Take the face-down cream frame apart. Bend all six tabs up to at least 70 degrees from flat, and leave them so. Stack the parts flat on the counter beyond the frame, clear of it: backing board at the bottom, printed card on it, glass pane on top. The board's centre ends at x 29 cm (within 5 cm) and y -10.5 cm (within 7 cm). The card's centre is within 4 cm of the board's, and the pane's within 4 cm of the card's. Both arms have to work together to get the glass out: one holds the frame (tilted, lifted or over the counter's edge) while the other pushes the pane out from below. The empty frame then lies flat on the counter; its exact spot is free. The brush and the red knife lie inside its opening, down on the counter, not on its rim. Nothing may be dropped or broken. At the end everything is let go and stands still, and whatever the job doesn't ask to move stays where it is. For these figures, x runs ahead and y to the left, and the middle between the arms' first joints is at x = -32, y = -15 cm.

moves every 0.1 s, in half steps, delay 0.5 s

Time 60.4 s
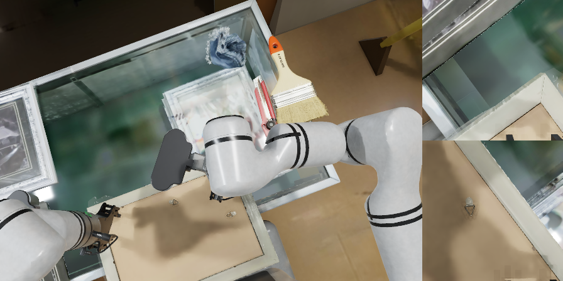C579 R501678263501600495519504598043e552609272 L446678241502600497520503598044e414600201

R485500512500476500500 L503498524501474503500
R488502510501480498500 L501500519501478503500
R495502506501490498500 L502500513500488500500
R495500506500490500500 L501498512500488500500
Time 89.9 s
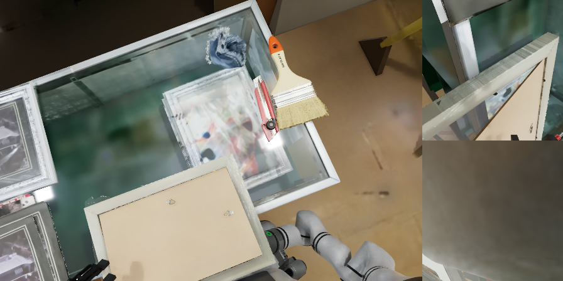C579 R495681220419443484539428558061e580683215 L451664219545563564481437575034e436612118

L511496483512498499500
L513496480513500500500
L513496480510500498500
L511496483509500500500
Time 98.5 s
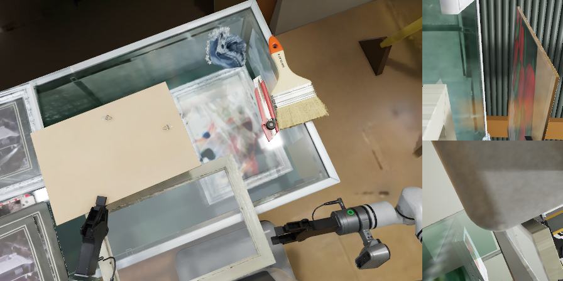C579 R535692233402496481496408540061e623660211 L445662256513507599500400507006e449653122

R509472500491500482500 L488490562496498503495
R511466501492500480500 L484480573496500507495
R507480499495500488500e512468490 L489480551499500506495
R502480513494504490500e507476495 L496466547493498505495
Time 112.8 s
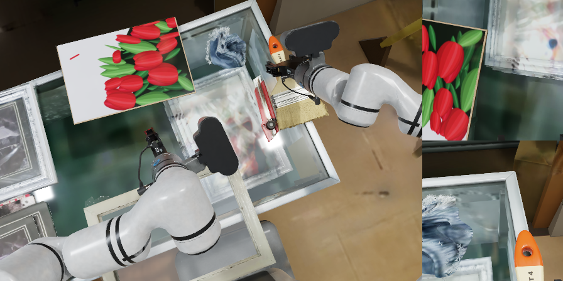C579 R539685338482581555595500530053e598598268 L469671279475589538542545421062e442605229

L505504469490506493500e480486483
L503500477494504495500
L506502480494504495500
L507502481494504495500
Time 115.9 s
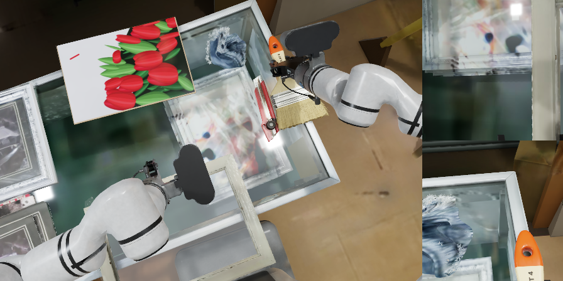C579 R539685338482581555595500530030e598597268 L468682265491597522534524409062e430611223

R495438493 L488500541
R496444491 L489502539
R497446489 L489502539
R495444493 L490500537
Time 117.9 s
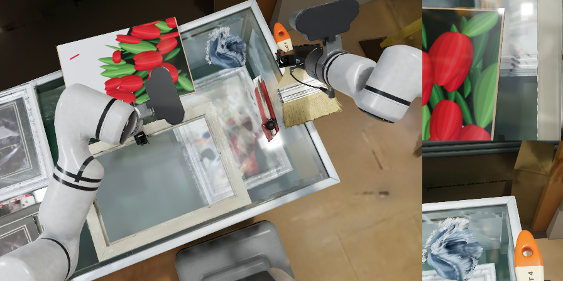C579 R539664334483581555595500530030e599588262 L456683296491597522535523409062e443610230

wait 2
R476500481500486500490 L505488487
R452500462500472500490 L507474474
R458502464499478502490 L502478479
R465504468498480499490 L492462485
R457504462498474499490 L488440485
R458504464499478502490 L489440492
R459504465499478502490 L473454479504502500500
R456504463500474500490 L458462464504504500500
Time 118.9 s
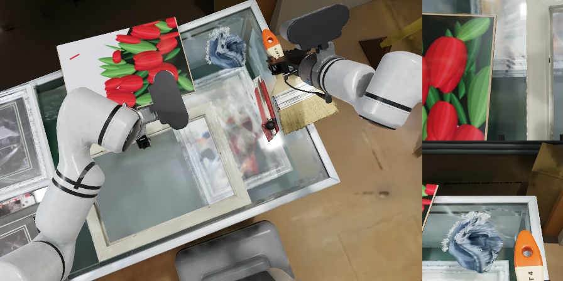C579 R532663329476581553591500541030e600587261 L457680293491597522534524409062e442609229

R456504463498478499490 L448468462504502502500
R460506464498478499490 L446480461506502501500
R455504461499476502490e496518512 L443488454506504501500
R454504463499476502490e495520513 L435492452505504503500
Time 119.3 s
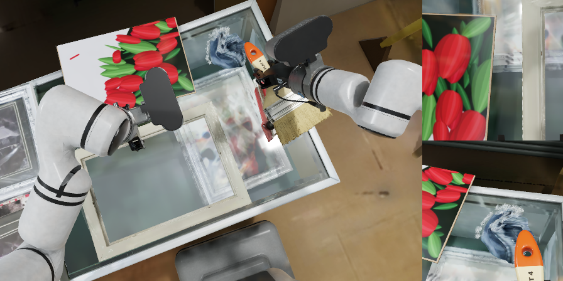C579 R524663323468581549583500556030e600587261 L456670290491597522534524409062e439604227

R460510464498476499490 L436492453506504501500
R460508461498476499490 L437492452506504501500
R456504463497478501490 L436492451504504502500
R454502463497476501490 L437492452504504502500
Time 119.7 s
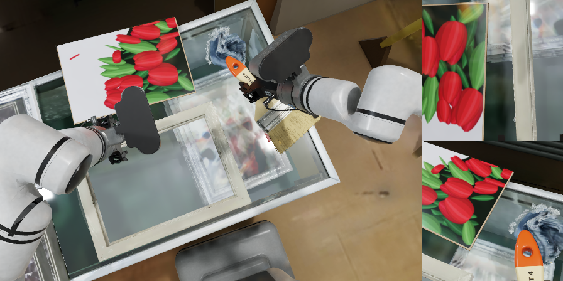C579 R515663315460581542572499569030e599588262 L447665283492596527530528409062e428602219

R452502462500476500490 L437492452506502501500
R456506463498478499490 L437492452506502501500
R455506461498474499490 L436494449505502503500
R455506461497476501490 L436494449505502503500
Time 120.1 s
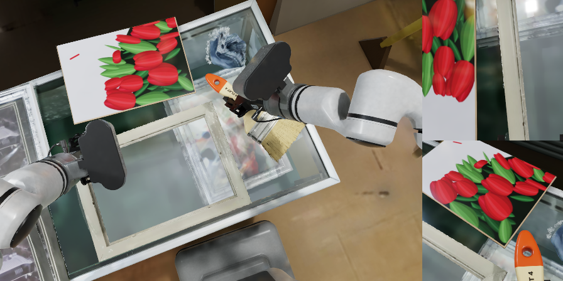C579 R507663308453581535558499581030e597591265 L436663274492595531525532409062e417603206

R455508461497476501490 L436494449504502502500e481508425
R454510463499476502490e474530520 L435494448504502502500e488508424
R455512461499476502490e469532520 L438498445504502502500
R459516463498476499490 L440498446504502502500
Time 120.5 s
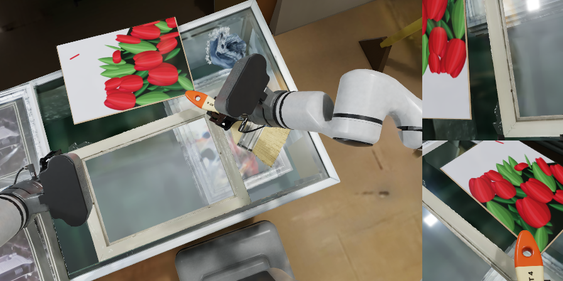C579 R498664301448582526543499590030e593594268 L425661265493593536520537409062e410603192

R454516458496474498490 L462502464
R444514451498470499490 L484504483
R457512462497478501490
R457514462497478501490
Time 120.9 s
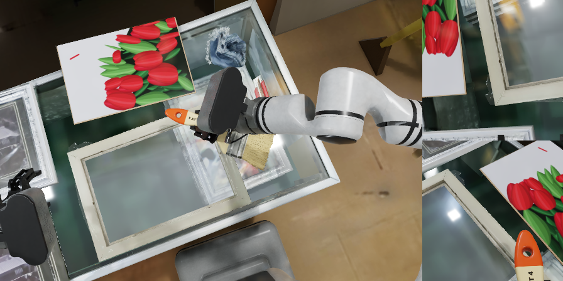C579 R488664293444581516526499597030e588598271 L414659256493591541515541410062e406604177

R451516456500472500490
R459512458498478499490
R458512460496478498490e452530506
R451516456498472499490e440536503
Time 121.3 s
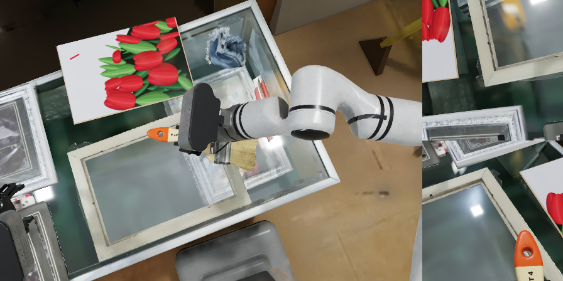C579 R479667285443582505507499600030e580603274 L408659251493591541514542410062e406604169

R460518459497478501490
R461522462498480499490
R457526462498476499490
R460526459498478499490
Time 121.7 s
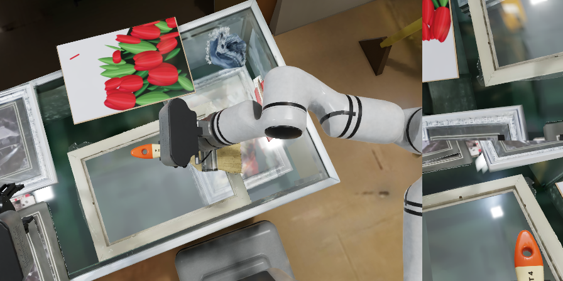C579 R471669278443582495489498599030e572607276 L408659250493591541514542410062e406604169

R477534475496490498490
R488536489
R496536495
R496530498
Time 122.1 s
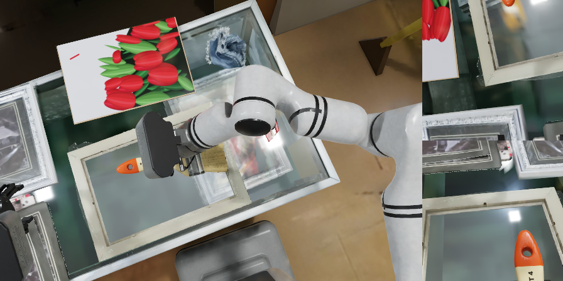C579 R463672271444582486472498596030e562612276 L407659250493591541514542410062e406604169

R497526496
R497522496e500524500
R501516498e500520500
R502516496
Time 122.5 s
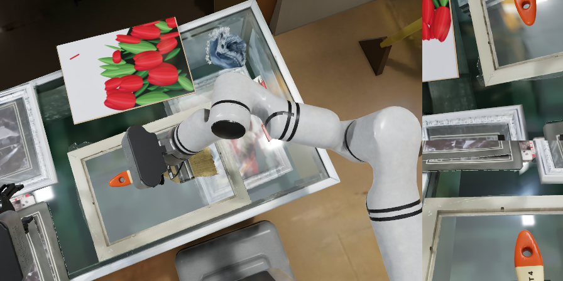C579 R458678267446582481465499594030e556616275 L407659250493591541514542410062e406604169

R501518498
R499518497
R501516498
R501510498
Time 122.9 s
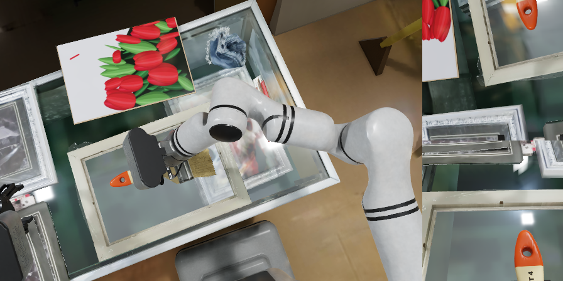C579 R457682267446582481465499594030e555619275 L407659250493591541514542410062e406604169

R501508498
R501506498
R501506498
R501506498
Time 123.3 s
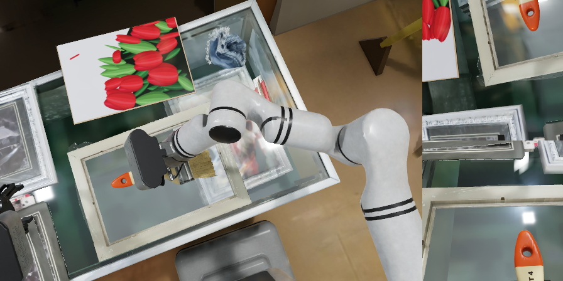C579 R457685267446582481465499594030e555621275 L407659250493591541514542410062e406604169

R503506499
R503506499
R503506499
R503506499
R503506499
R503506499
R503506499
R503504499
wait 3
R500500500500498500523
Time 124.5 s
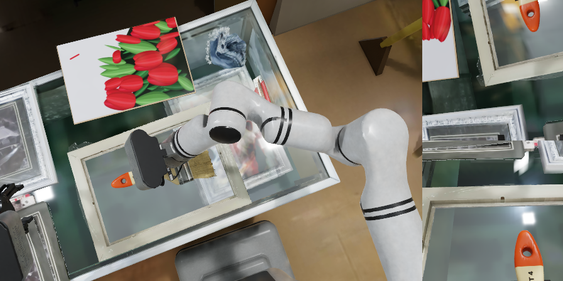C579 R457685267446582481466499594030e555621275 L407659250493591541514542410062e406604169

R500498500500498500523
R504464502499500502519
R507428504499500502505
R519414515500510500500
R534422522499520497500
R544450528498528495500
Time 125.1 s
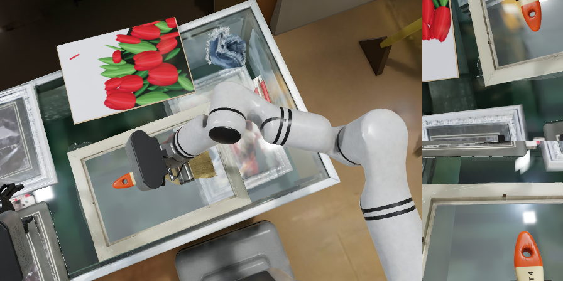C579 R458686267447582480465499594040e556621275 L407659250493591541514542410062e406604169

R547472531498532495500
R550488533499534493500e545488505
R551490536497534492500e541490503
R551492531497532494500
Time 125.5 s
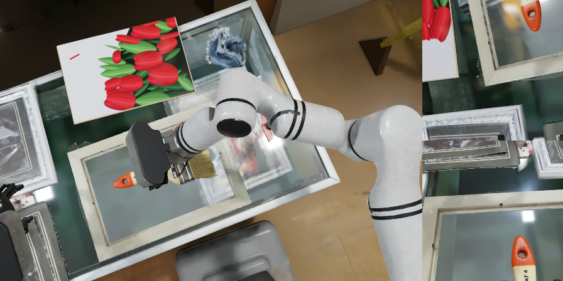C579 R462675268447583482470502595051e558615275 L407659250493591541514542410062e406604169

R550492533497534494500
R550492533497534492500
R550490533497534492500
R551490531497534492500
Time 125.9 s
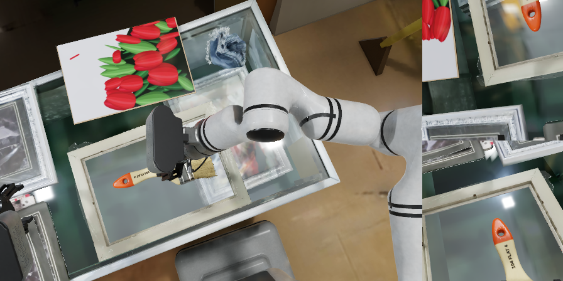C579 R472670273449586492494505600051e567609276 L407659250493591541514542410062e406604169

R553492532497534492500
R553494532497534492500
R553494532497536492500
R552496530496534491500e516492495
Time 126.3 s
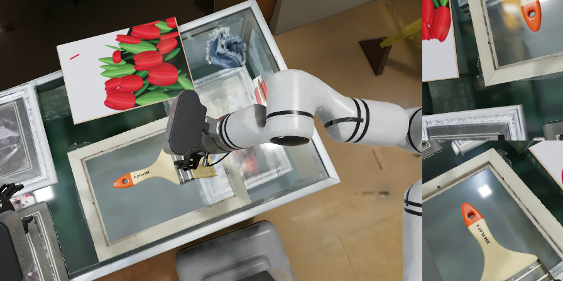C579 R482670279454589501520509598051e574605275 L407659250493591541514542410062e406604169

R552496530496534491500e513496496
R551498531497534494500
R553498532497534492500
R554500530496534491500
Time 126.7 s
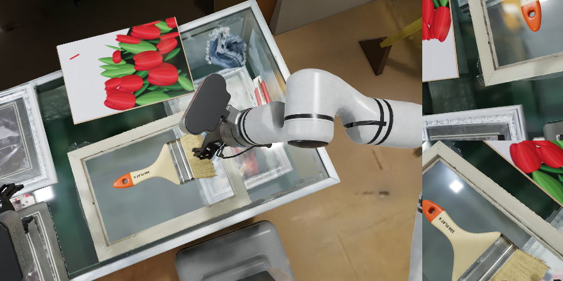C579 R494670286462592510545510589051e579601274 L407659250493591541514542410062e406604169

R551498531495534493500
R551500531497536494500
R552502530497536492500
R529498517498520495500
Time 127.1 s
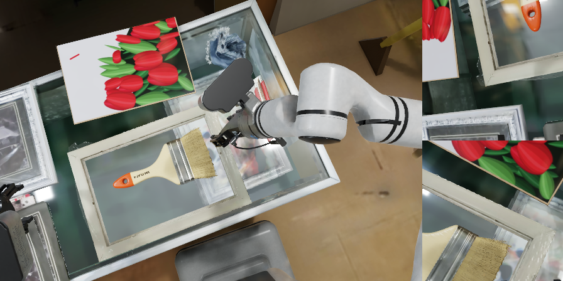C579 R507671292473595516569508572051e582599273 L407659250493591541514542410062e406604169

R523496516499516497500
R527498517497520496500
R533498519497522496500
R515496510498512499500
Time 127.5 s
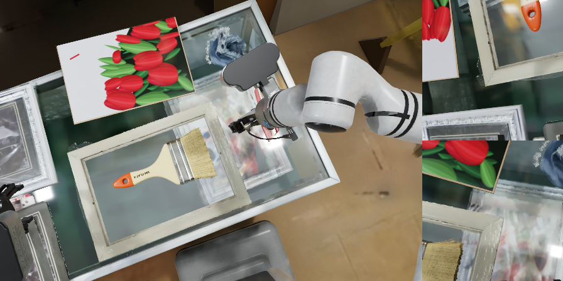C579 R519672298484597518586505551051e584597272 L407659250493591541514542410062e406604169

R511496508498510499500e501508503
R513500509498512499500e500508504
R513502509498510499500
R511500508498508499500
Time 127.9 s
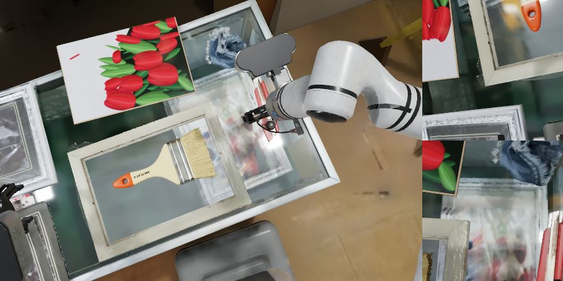C579 R524672301489598518591502541051e584597272 L407659250493591541514542410062e406604169

R510498507498510499500
R510498507498510499500
R508498506500508500500
R504498505
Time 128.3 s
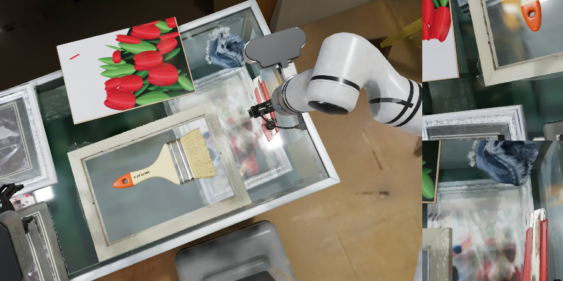C579 R528672303492598518594501533051e584598272 L407659250493591541514542410062e406604169

R501496503
R499496502
R496496503
R496496503
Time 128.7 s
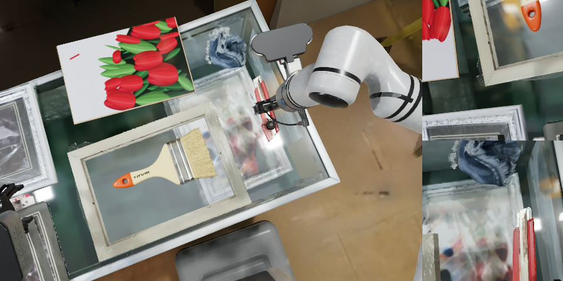C579 R531673305495598517597500526051e584598272 L407659250493591541514542410062e406604169

R496496500
R496496500
R496496503
R496496503
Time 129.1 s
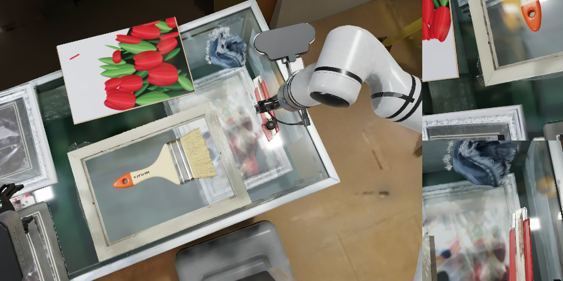C579 R532673305496598517597500526051e585598272 L407659250493591541514542410062e406604169

R495496502
R496496500
R497498501
R495498502
R495496502
R495496502
R496496500
R496496500
R495496502
R495496502
R496496500
R496496500
R495496502
R495496502
R496496500
R496496500
R495496502
R494518508
R491536513
R493538510
R491530509
R493524510
R493520505
R493516505
R493514505
R494508503
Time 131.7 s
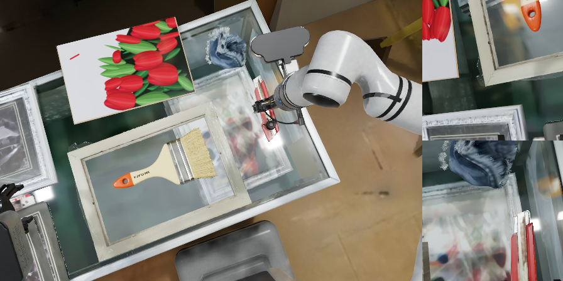C579 R531679307496598518597500526051e584601273 L407659250493591541514542410062e406604169

R495508504
R495510504
R496512503
R495506502
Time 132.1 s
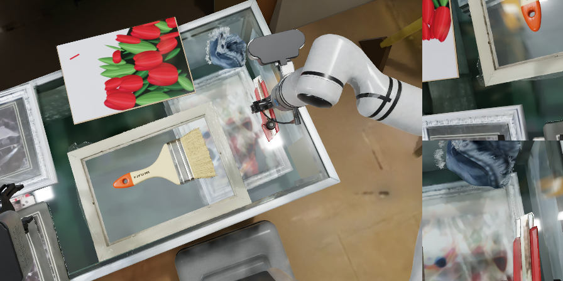C579 R531684308496598518597500526051e584603274 L407659250493591541514542410062e406604169

R495502502
R495498502
R496498500
R495498502
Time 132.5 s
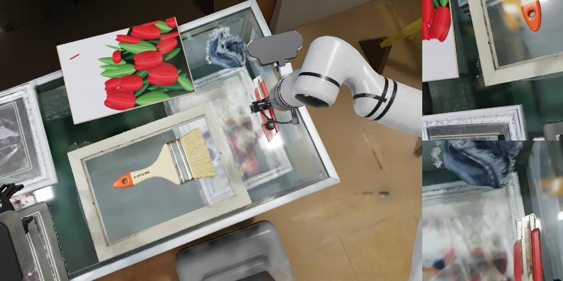C579 R531686309496598518597500526051e584605274 L407659250493591541514542410062e406604169

R495498502
R495496502
R495496502
R495496502
R496496500
R496498500
R497498501
R496496500
R496496500
R497498501
R497498501
R497496501
R497496501
R497498501
R496498500
R496498500
R496496500
R496496500
R497498501
R497498501
R496498500500500500460
R496498500500500500460
R496498500500500500461
R497498501500500500467
R497498501499500502467
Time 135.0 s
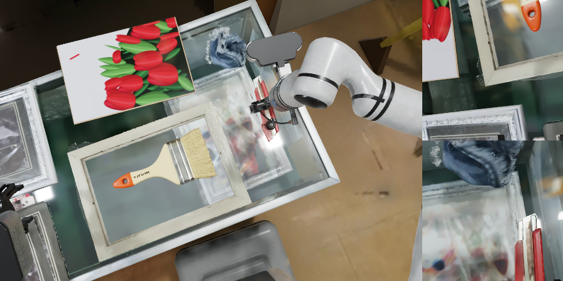C579 R530687309495598517597500526051e583605275 L407659250493591541514542410062e406604169

R497498501499500502467
R497486501
R497474501
R494450495
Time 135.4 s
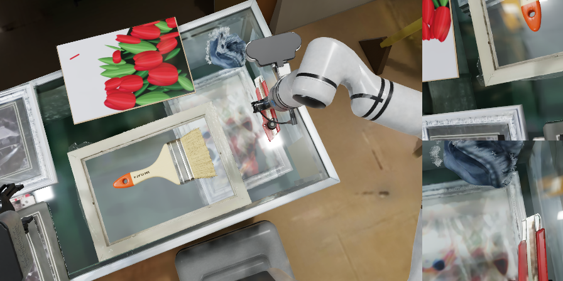C579 R530687309496598517597500526034e583605275 L407659250493591541514542410062e406604169

R490432488
R488422485
R489420483
R491450491
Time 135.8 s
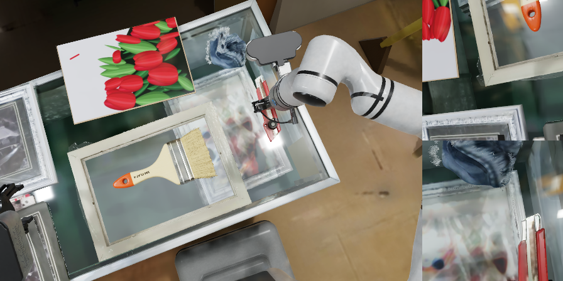C579 R531686309496599517597500525034e583604274 L407659250493591541514542410062e406604169

R494480499
R497496501
R497496501
R497496501
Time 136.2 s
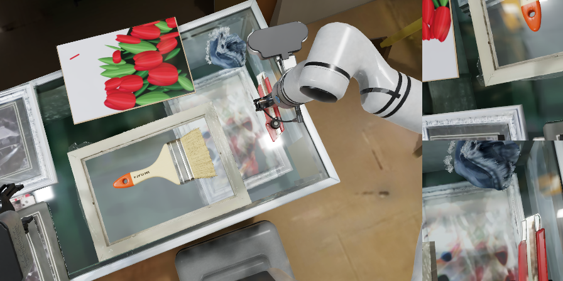C579 R530672306496599516597499526034e582599273 L407659250493591541514542410062e406604169

R496496498
R496496498
R497496501
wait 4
R476498481500484500490
R455498461500468500490
R441500449500462500490
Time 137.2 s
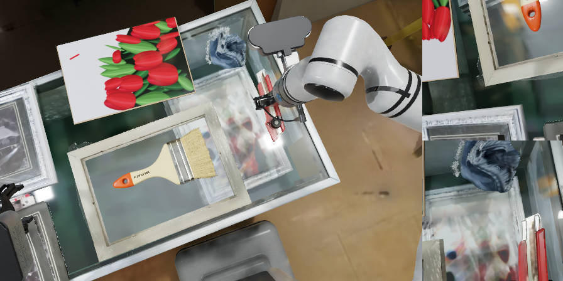C579 R529669306496598517597500525034e581597272 L407659250493591541514542410062e406604169

R442500452502462501490
R442500452500462500490
R443502450500462500490
R441502449500462500490
R443500450500460500490
R443500450499460502490e460516504
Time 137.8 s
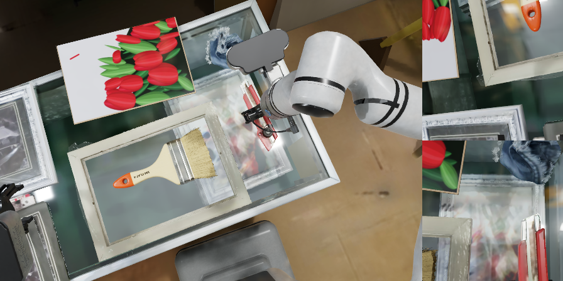C579 R521669299493598516589499545034e578596272 L407659250493591541514542410062e406604169

R443500450499462502490e456518502
R446504452498464499490
R444504453500462500490
R444504451500462500490
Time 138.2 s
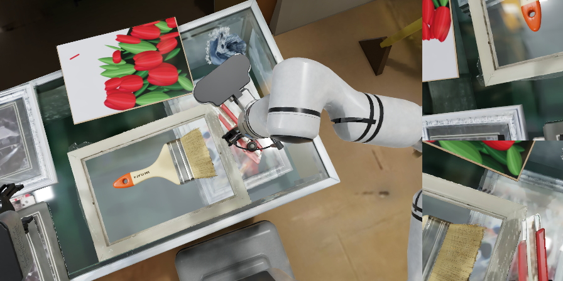C579 R510669289489598514574499568034e571597273 L407659250493591541514542410062e406604169

R444504451500462500490
R443504450500464500490
R443506450500464500490
R444508451500462500490
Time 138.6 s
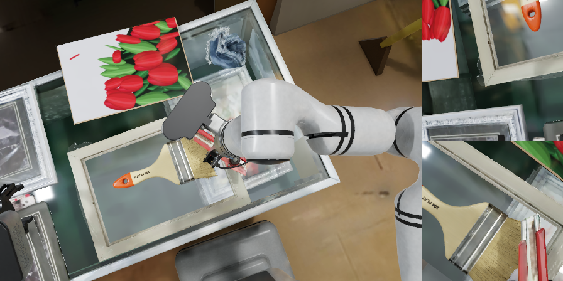C579 R498669279485598510552499585034e563599273 L407659250493591541514542410062e406604169

R444508451500462500490
R444508451499464502490
R444510451499464502490
R446510452500464500490e443520470
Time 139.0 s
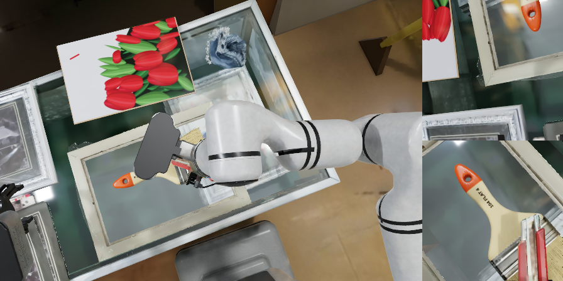C579 R488670270484598506527499596034e553600271 L407659250493591541514542410062e406604169

R444510451500464500490e442518465
R448520448499464497490
R452524454500466500490
R467518467500480500490
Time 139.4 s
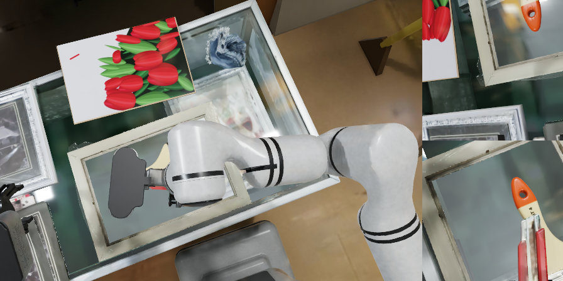C579 R477671260482598501499499600034e543602266 L407659250493591541514542410062e406604169

R485526485500492500490
R491534495
R495538497
R496530495
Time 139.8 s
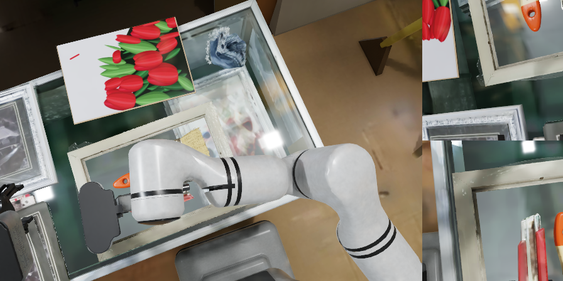C579 R466674251483598496472499596034e533605260 L407659250493591541514542410062e406604169

R497524496
R497520496498498499490
R499514497
R498514499
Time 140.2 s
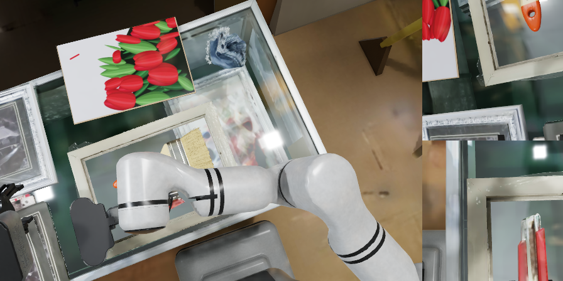C579 R462679248483598495466498594034e529607258 L407659250493591541514542410062e406604169

R500516500
R500518500
R500514500
R500508500
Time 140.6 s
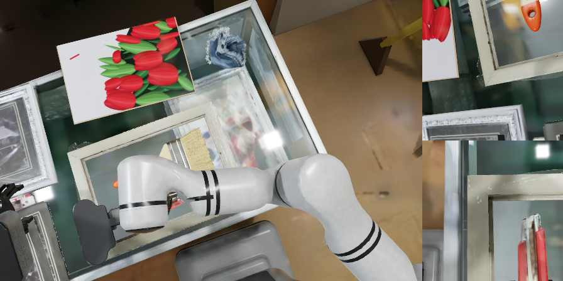C579 R462683247483598494465499594034e528610258 L407659250493591541514542410062e406604169

R500504500
hold
hold
hold
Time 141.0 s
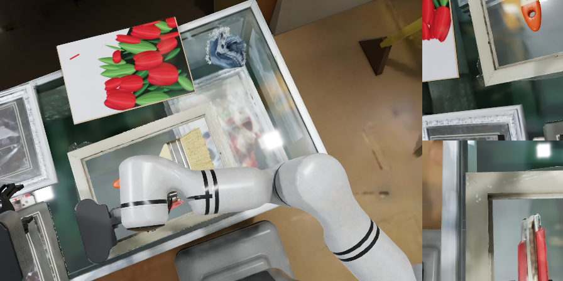C579 R462686247483598494465499594034e528611258 L407659250493591541514542410062e406604169

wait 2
R500500500500500500515
R500498500500500500515
R504462500500500500513
R508428502
R523410512502508501500
R542412519502516501500
R551432527502518501500
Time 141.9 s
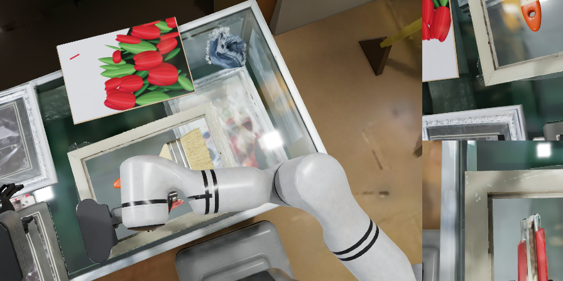C579 R462686247483598494465499594040e529611258 L407659250493591541514542410062e406604169

R557452530501522503500
R558466528500522500500
R539474520500514500500e530500520
R532478517500512500500e524502515
